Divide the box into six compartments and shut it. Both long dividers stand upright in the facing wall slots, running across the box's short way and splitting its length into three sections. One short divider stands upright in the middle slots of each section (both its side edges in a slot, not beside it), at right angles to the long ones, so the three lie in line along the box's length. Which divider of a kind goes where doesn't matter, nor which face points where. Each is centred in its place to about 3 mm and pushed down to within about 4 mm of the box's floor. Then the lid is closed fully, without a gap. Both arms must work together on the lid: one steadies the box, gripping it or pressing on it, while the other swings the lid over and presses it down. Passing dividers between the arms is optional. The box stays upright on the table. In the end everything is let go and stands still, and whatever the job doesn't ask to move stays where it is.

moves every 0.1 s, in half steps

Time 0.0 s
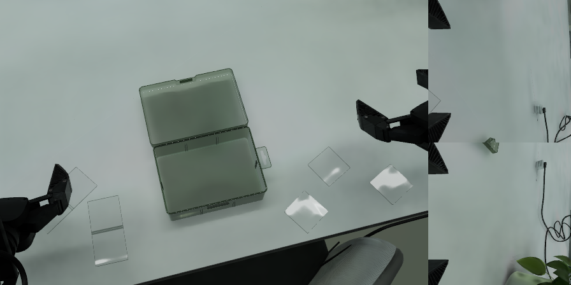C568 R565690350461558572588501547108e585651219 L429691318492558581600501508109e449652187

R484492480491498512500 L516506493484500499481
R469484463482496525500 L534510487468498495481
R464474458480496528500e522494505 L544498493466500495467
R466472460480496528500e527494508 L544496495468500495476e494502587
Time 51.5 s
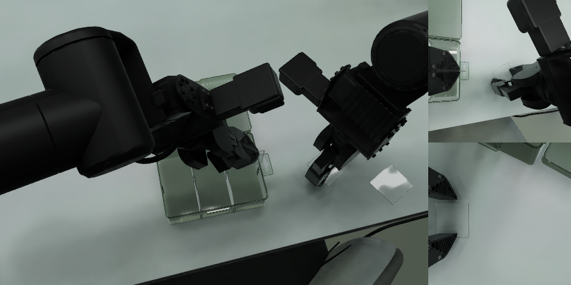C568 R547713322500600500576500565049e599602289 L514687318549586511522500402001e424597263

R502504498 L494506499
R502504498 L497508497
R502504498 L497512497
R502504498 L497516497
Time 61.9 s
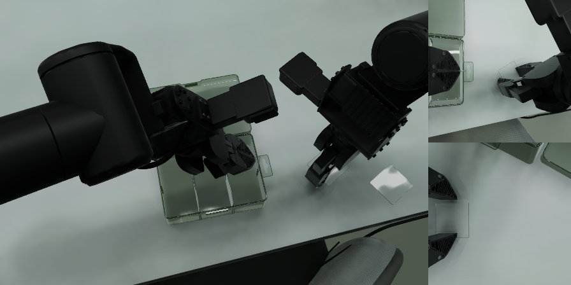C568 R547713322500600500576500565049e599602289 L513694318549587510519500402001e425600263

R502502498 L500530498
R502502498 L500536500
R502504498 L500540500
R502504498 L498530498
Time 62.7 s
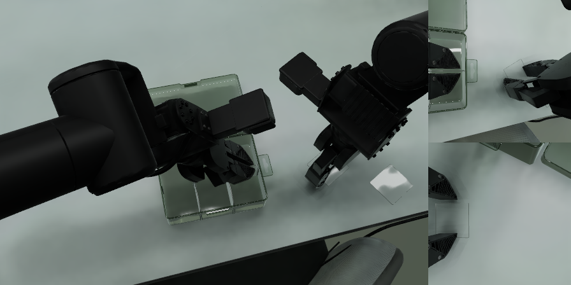C568 R547713322500600500576500565049e600602289 L513701318549587510519500402009e428604263

R502502498 L500450500500500500505e484488497
R500472498502500502500 L503424505497494495505e477484495
R497440497505498505500 L503420505491486492500
R478430499513494517500 L505436503488478489509
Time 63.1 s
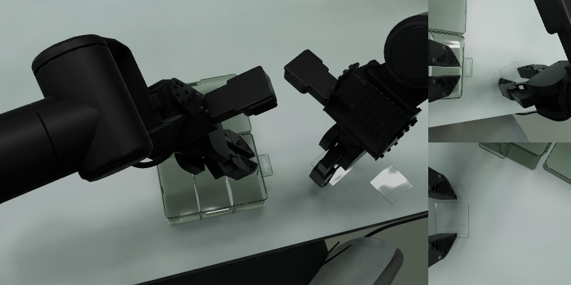C568 R548708321499600501576500565049e603600288 L513690317550586507523495403014e424601262

R463440500521490525500 L503452507486472487508
R464452494524488530500 L502468500483470486510
R464456488524488530500 L502470500483470486507
R466456487522490529500 L502468502482470488506
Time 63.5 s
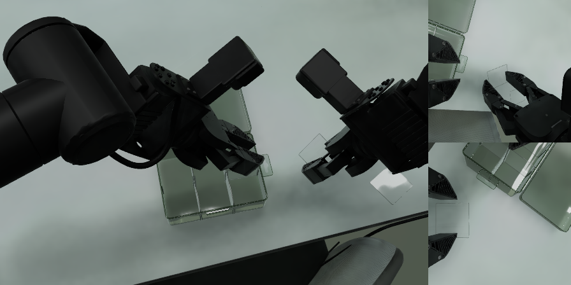C568 R540697321477595519569503572049e618595279 L514682317557582508544479413025e422603260

R464458486522488529500 L499468504482470488500
R468458489523488527500 L502468502483470486500
R466458487523490527500 L500470502483470486500e492530482
R466460485520490529500 L500470502483470486500e494532480
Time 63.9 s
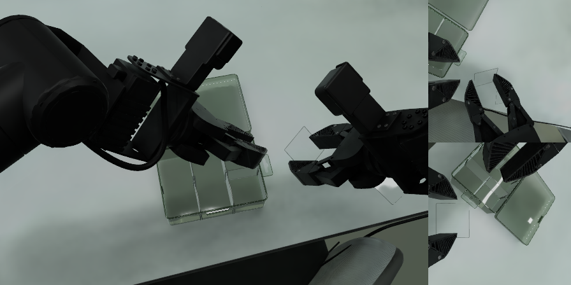C568 R532688320456584532562503578049e627593269 L514675316562578510558463427027e420607257

R469464481521488527500 L503468503483470486500
R473464484521490527500 L500470502482470488500
R469464483521490527500 L500470502483470486500
R470466485521490527500 L498472502483470486500
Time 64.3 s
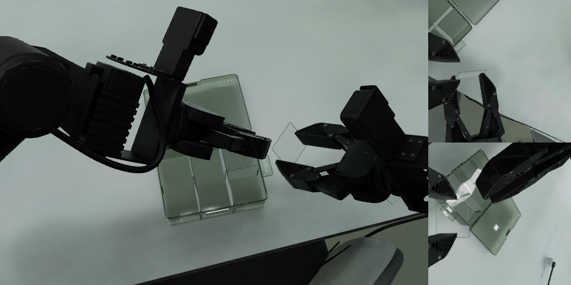C568 R525680318438566541555501583049e632591262 L515669316567573514567449447027e418611253

R471468484521490527500 L500472502482470488500
R486484489511494517500 L500482502490482492500
R501502494 L500494502498494498500
R502500502
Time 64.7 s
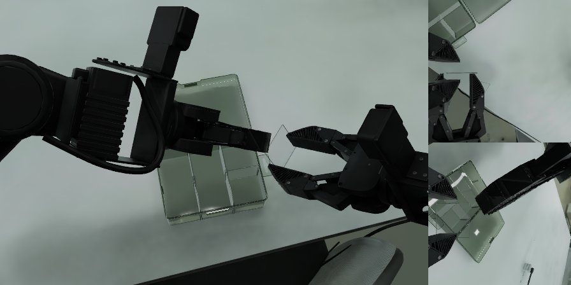C568 R523677316430557542552500585049e633592260 L515667316568571517570443457027e417614251

hold
hold
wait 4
R500498502500500500490 L521518507
L544536514498500500500
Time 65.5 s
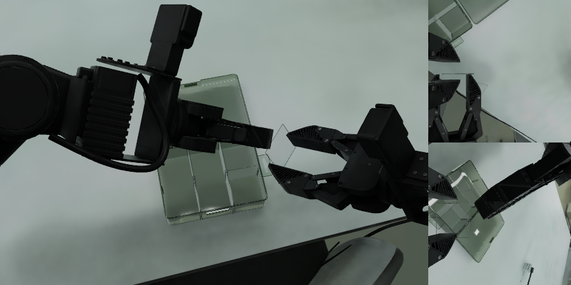C568 R523677316430557543552500585049e633592260 L517668318568571518570443457027e418614252

L538530504
L520520500
L511518504
L512512501500502500473
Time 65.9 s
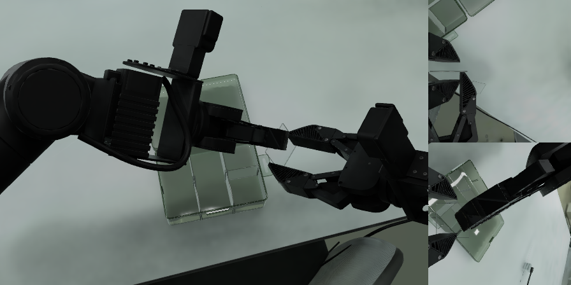C568 R523677316430557543552500585049e633592260 L522672319568571517570443458024e423616254

L505508497498502500473
L500504498500500500481
hold
hold
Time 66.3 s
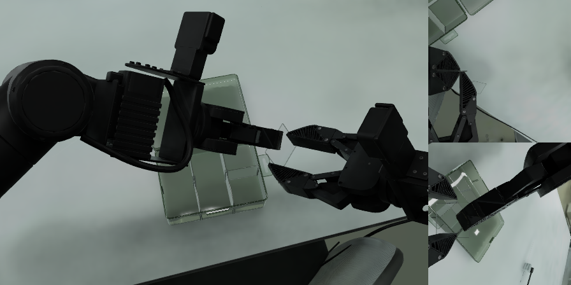C568 R523677316430557543552500585049e633592260 L522673319569571517570442458001e423616254

hold
hold
R502500500500500500514
R502498498500500500514
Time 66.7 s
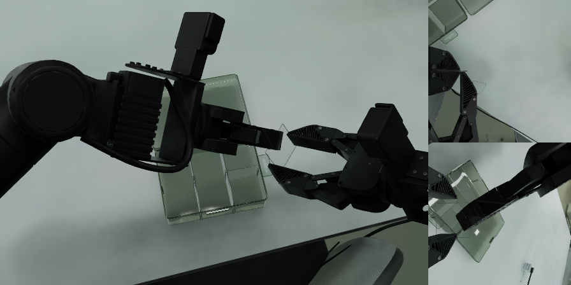C568 R523677316430557542552500585054e634591259 L522673319569571517570442458001e423616254

R511490494500500500515
R521482488500500500509
R547484483495502493505 L488504497507514506500
R564488479491504486500 L477510495516526512500
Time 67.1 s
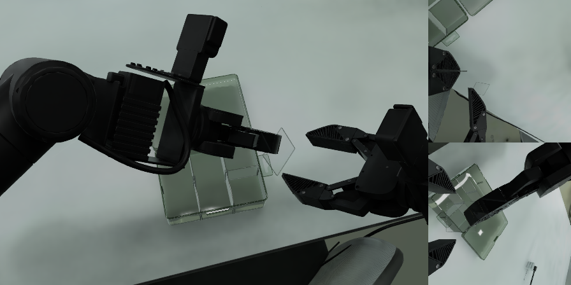C568 R529674313432561541553501585066e636587255 L521674318568572515568446451001e423615254

R545492489494504491500 L482504500512518509500
R537512500491504486500 L480506498512520509500
R547534502482506478500 L473512494518528512500
R554536505481508473500 L466512495521530515500
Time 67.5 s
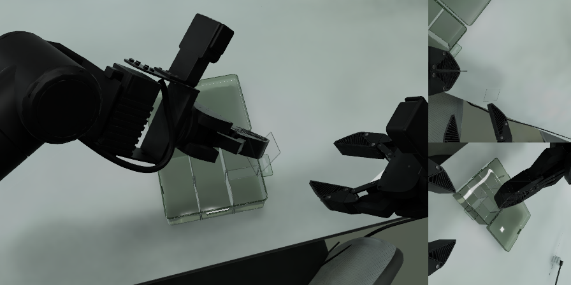C568 R539679311443573537556503583066e638584253 L516676317565575512562458434001e421610256

R553536509482508472500 L467512493519532514500
R553536509480508471500 L469512493519532514500
R553534511481506473500 L468512495521532515500
R552536513481506473500 L469512493521532515500
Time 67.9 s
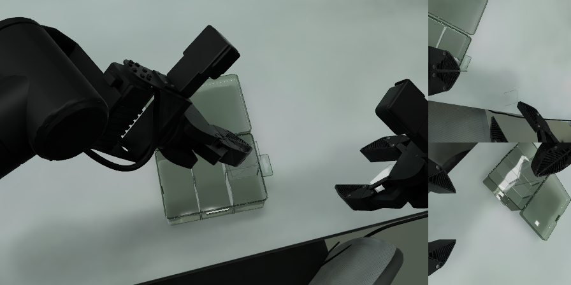C568 R549686312459587528560503580066e636585257 L511679316560580509550472418001e418606256

R553540511481508473500 L467514493519532514500
R551538511481508473500 L467514493519532514500
R554538507479508473500 L465514492521530515500e483484494
R547534510483506476500 L469512491519528514500e483488492
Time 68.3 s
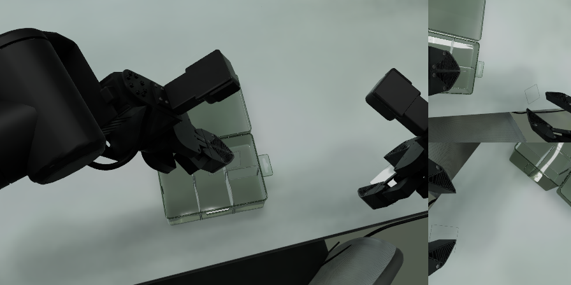C568 R562695313480597514566502575066e630589266 L504682315552585509529492405001e415601256

R541530511486506479500 L477510491514524511500
R531526507487504483500 L482508496510520508500
R518516502492502490500e484520515 L486504499507510506500
R516514501494502491500e488520510 L492506498
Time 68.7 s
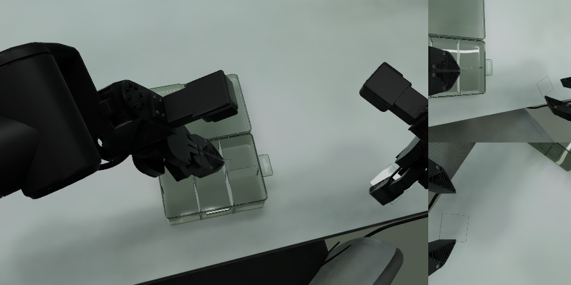C568 R567699314491599508568500573066e626592271 L501684314549587509519500402001e413599255

R519516498494504491500 L498506500
R517516497493504492500 L498508502
R515512499493502492500 L498508502
R515512499493502492500 L500508502
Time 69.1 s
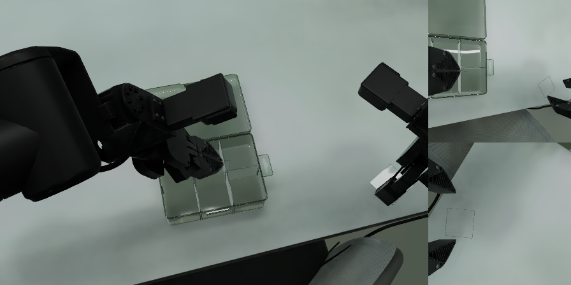C568 R570702314496600504569500572066e623594273 L500685314549587509519500402001e413600255

R512512501495502495500 L500508502
R515512499495502493500 L500508502
R513510499495500493500 L498508500
R506506499 L500504500
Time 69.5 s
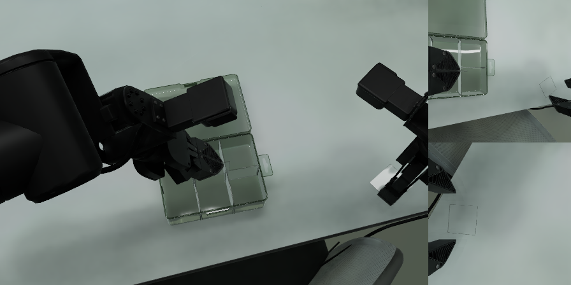C568 R572703314500600501570499572066e621596275 L501686314549587509519500402001e413600255

R504502501
R502502498
hold
R502502498
R502502498
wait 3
R500522500500508500500 L498500502
R498540500500514500500 L497502503
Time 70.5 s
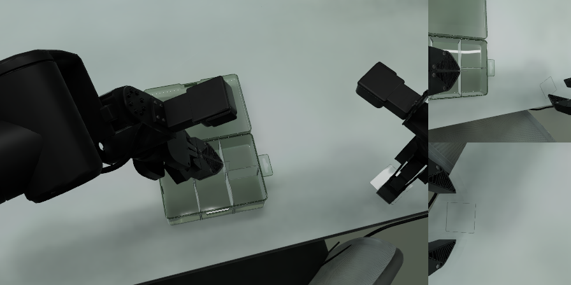C568 R572706315501600501572499569066e621596276 L500687314549587510519500402001e413601255

R499546494498514502500 L497502503
R499536494498510502500 L498502502
R500526498 L496504501
R498522498 L493504503
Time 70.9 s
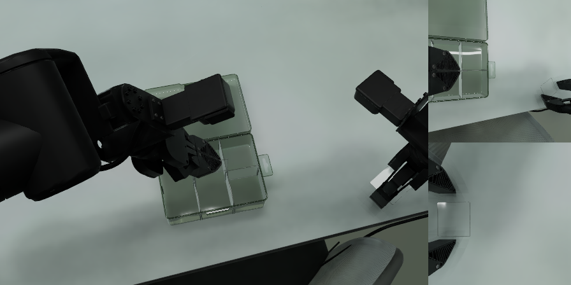C568 R572712314500600500576500565066e619599276 L500687315549587510519500402001e413601255

R498514498 L496504501
R500506498500500500470 L498508500
R500502500500500500470 L498512500
R500502500500500500477 L498514498
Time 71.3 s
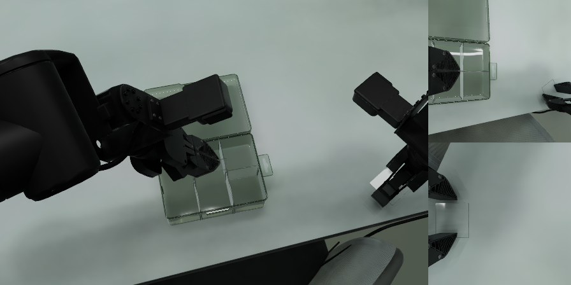C568 R572713314500600500576500565048e619600276 L499688316549587510519500402001e414601255

R502500500500500498489 L501512496
R500498498500500500489 L502514498
R500500498500500500489 L502514500
L498510498
